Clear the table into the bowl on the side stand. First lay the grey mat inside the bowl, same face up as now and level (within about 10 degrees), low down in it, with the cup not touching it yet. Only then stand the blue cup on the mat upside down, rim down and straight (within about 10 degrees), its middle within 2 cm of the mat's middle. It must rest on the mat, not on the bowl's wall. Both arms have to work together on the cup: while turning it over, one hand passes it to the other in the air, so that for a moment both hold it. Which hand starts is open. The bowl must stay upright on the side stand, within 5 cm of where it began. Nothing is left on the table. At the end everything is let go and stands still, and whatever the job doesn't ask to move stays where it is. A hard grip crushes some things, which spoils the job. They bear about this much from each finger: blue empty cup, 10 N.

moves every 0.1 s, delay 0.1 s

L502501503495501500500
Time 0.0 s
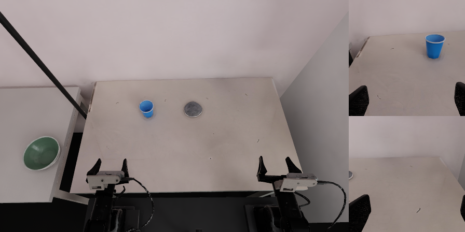C561 R590681302505518598600498496094 L440680301500528596600500500094

L504501505490502500500
L510501513482504501500
L516493519478507502500
L528485532476511503500
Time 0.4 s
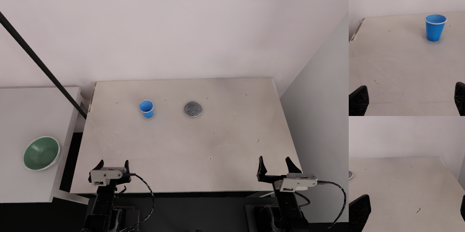C561 R590681302505518598600498496094 L441687302501545589600500498094

L536484542474514504500
L546488553474516505500
L553491559475516506500
L559494562479515505500
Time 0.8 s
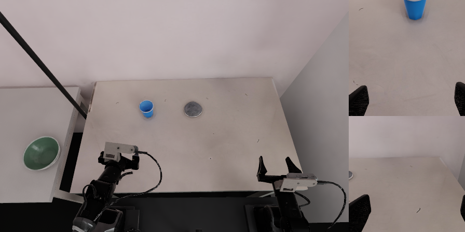C561 R590681302505518598600498496094 L451688314510573568599503483094

L561496562482514505500
L561496561486513504500
L562496559489512503500
L563496557492511502500
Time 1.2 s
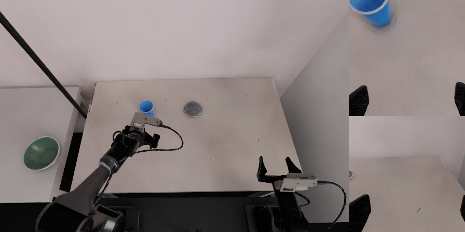C561 R590681302505518598600498496094 L470693334512588546595504468094

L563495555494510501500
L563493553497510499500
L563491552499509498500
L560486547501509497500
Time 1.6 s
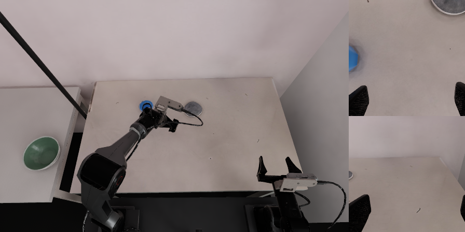C561 R590681302505518598600498496094 L488702353513593535591503458094

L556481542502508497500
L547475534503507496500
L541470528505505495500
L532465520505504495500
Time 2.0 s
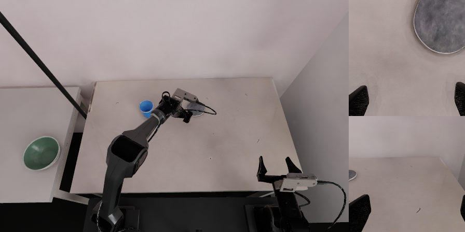C561 R590681302505518598600498496094 L504711367515594531587502452094

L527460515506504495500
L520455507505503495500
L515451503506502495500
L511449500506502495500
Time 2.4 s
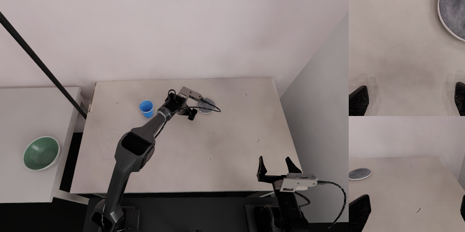C561 R590681302505518598600498496094 L509715372516594530587501450094

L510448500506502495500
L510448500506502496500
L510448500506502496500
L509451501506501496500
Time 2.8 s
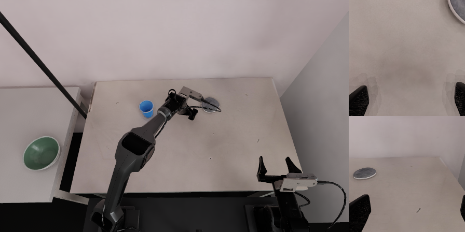C561 R590681302505518598600498496094 L509713372516594530586501449094

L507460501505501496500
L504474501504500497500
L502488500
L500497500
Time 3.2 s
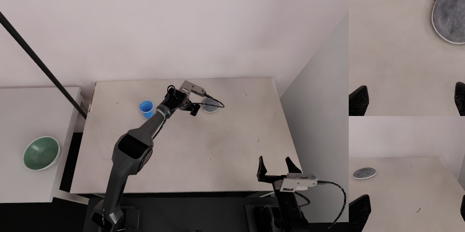C561 R590681302505518598600498496094 L512703372520592535586501449094

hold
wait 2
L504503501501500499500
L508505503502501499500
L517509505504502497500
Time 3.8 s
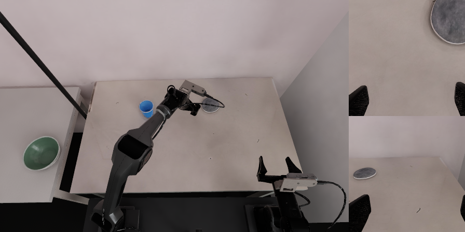C561 R590681302505518598600498496094 L512702372520591535586501448094

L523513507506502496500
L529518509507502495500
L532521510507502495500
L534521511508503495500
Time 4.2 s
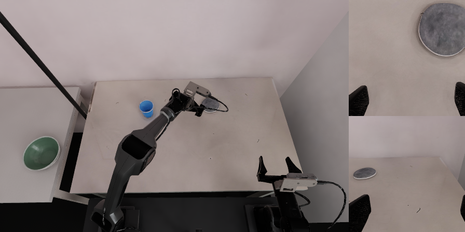C561 R590681302505518598600498496094 L519705374525588539584500446094

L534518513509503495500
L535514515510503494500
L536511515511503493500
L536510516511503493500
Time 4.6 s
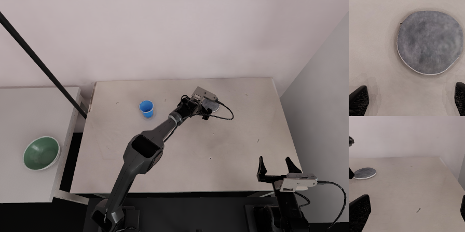C561 R590681302505518598600498496094 L530714375530585544582499443094

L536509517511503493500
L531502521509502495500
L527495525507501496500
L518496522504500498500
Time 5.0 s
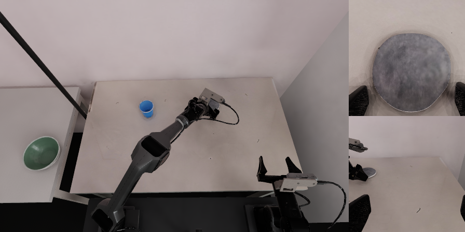C561 R590681302505518598600498496094 L540718380537579550581500441094

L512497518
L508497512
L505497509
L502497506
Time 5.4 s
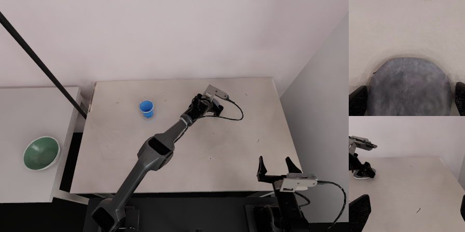C561 R590681302505518598600498496094 L545718385537578551581500441094

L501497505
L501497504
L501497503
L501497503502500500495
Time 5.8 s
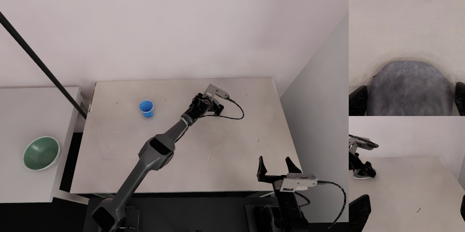C561 R590681302505518598600498496094 L545718386537578551581500441094

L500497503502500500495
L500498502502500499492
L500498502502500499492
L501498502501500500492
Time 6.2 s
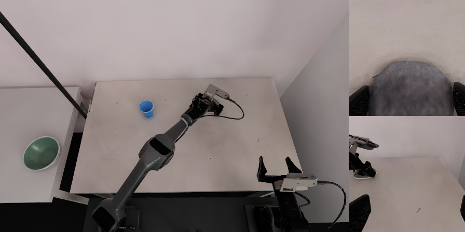C561 R590681302505518598600498496094 L545718386537577551581500441089

L501498501501500500495
L500498500501500500506
hold
hold
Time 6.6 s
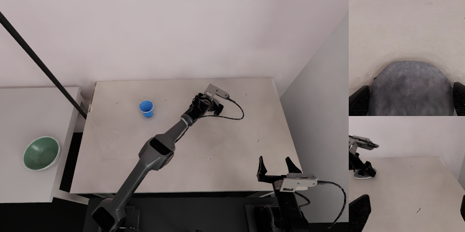C561 R590681302505518598600498496094 L546718386537577552581500441089

hold
hold
L495492495499500501500
L490484489498500501500
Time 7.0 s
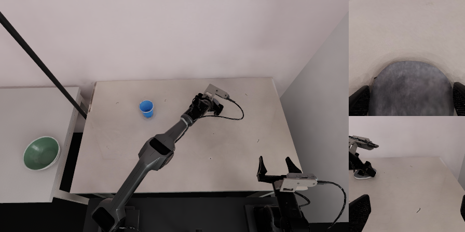C561 R590681302505518598600498496094 L545718386537577552581500441089

L478472480497499502500
L468460473498498502500
L453453469499495501500
L442453468499493501500
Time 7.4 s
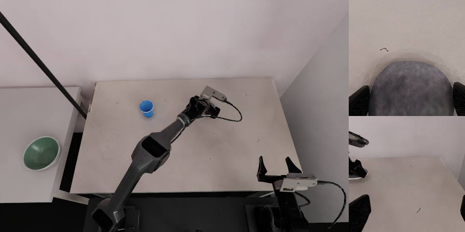C561 R590681302505518598600498496094 L537711377533582547581501442089

L431462469499490501500
L426472469498489501500
L423482470498487501500
L422488470498486501500
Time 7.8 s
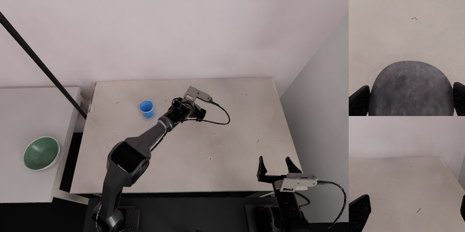C561 R590681302505518598600498496094 L516697364527583549586502449089

L420494471498484501500
L419498472499484501500
L419502473499482501500
L419505473499481501500
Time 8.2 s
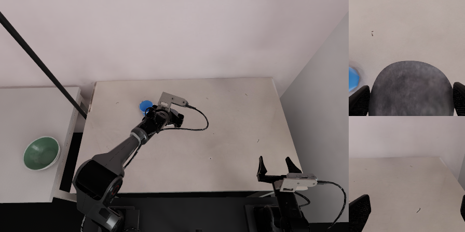C561 R590681302505518598600498496094 L490690353518583553593502464089

L418508474499480501500
L417510475499479500500
L417512476499478500500
L417513476499477500500
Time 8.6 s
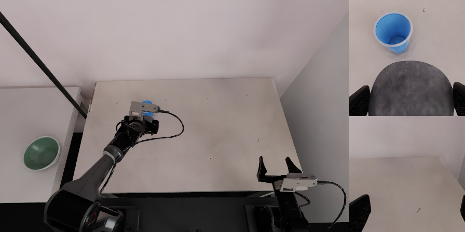C561 R590681302505518598600498496094 L463687343506581558599502486089

L417514476499475500500
L417515476499474500500
L417516477499472499500
L416516478499472499500
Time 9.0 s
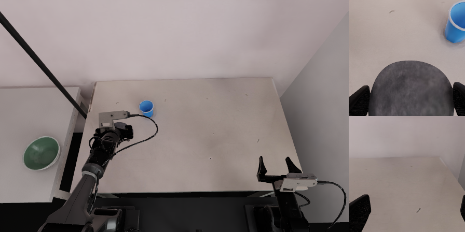C561 R590681302505518598600498496094 L435686334490578562599501515089

L416517478498472499500
L416517478497472498500
L416518478497473498500
L415519479497473497500
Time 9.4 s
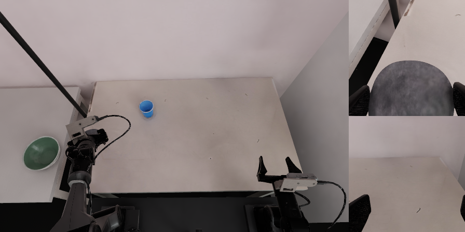C561 R590681302505518598600498496094 L408686326470576558589501546089

L414520480496475497500
L413518482497477497500
L419518484498481498500
L426518486498484498500
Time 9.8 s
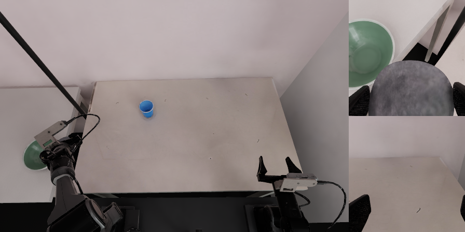C561 R590681302505518598600498496094 L382688318455576547573501568089

L438518489499487498500
L446518490499489498500
L459517493499492498500
L467516496499494498500
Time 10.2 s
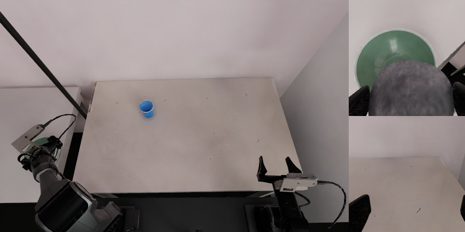C561 R590681302505518598600498496094 L364689314449576541563501578089

L479515499499497498500
L486515501499498498500
L491515501499498497500
L492514502499498497500
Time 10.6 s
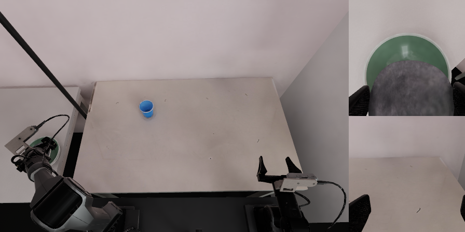C561 R590681302505518598600498496094 L359690313448576539561501579089

L492514502499498497500
L492514501499498497500
L494512500
L496507500
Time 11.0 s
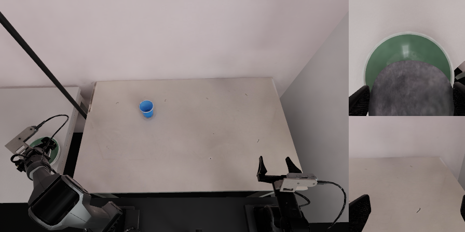C561 R590681302505518598600498496094 L358692313449577538561501579089

L498503501
hold
hold
hold
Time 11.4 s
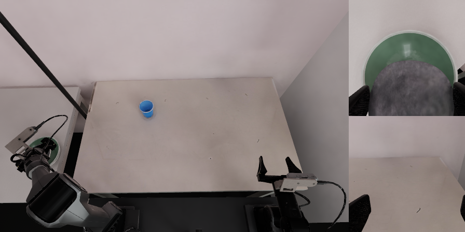C561 R590681302505518598600498496094 L357693313449577538560501580089

hold
L496503503
L493506505500500501500
L486511510500500502500
L482514513500500503500
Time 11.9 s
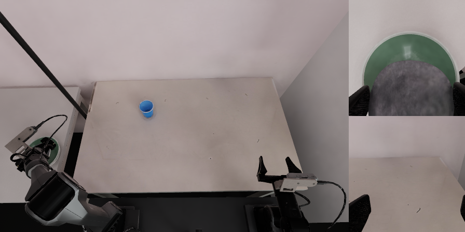C561 R590681302505518598600498496094 L355695314449577538559500580089

L479519516500501503500
L479523517500501503500
L486525513
L494525509500502500500
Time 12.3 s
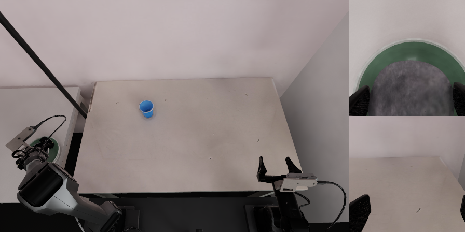C561 R590681302505518598600498496094 L348703317447576537558501581089

L500521505
L502517504501503499500
L503511503501503499500
L505508502501503498500
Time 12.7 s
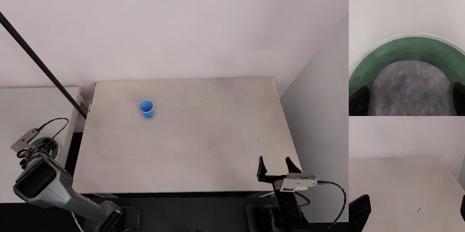C561 R590681302505518598600498496094 L346710319447577537558501581089

L505504501
L505501500
L504500498
L503500497
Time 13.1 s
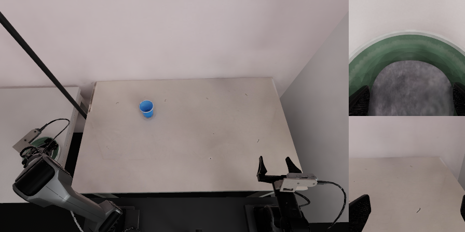C561 R590681302505518598600498496094 L347712320449577539560499580089

L503500497
L503500496
L502500497
L501499497
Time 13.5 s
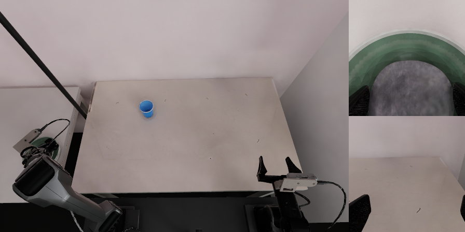C561 R590681302505518598600498496094 L347712320449577539560499580089

L501498498
L500498499
L500498499
hold
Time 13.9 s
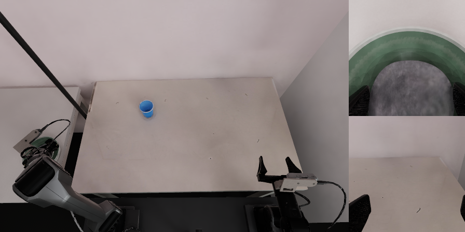C561 R590681302505518598600498496094 L348712320449577539560500580089

hold
hold
L500500500500500500514
L500500500500500500505
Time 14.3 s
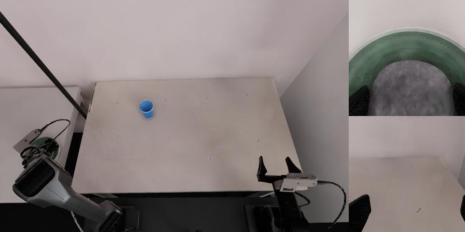C561 R590681302505518598600498496094 L348712319449577539560500580090

hold
hold
hold
hold
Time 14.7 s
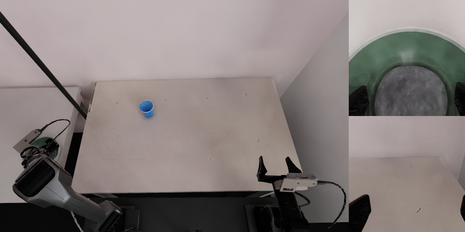C561 R590681302505518598600498496094 L348712319449577539560500580093

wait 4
L502494499499500501500
L504487497498499502500
L514475497497500502500
L523467498497502502500
L542463505498507501500
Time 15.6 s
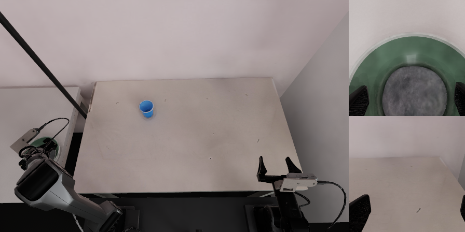C561 R590681302505518598600498496094 L349706318447576537559503581093

L537476507499508499500
L548476512500512497500
L561480519500516496494
L575479527500521497494
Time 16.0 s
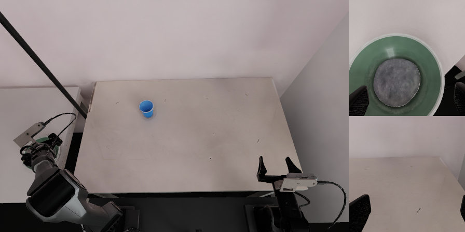C561 R590681302505518598600498496094 L362694320450576541566503575092

L580485533500524498500
L581491535499525499500
L581496536499526499500
L580499536498526499500
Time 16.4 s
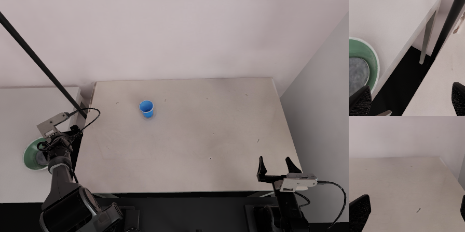C561 R590681302505518598600498496094 L387687330464576553583501555088

L580502537497527499500
L580504538496526498500
L579503539496526499500
L579503541496525499500
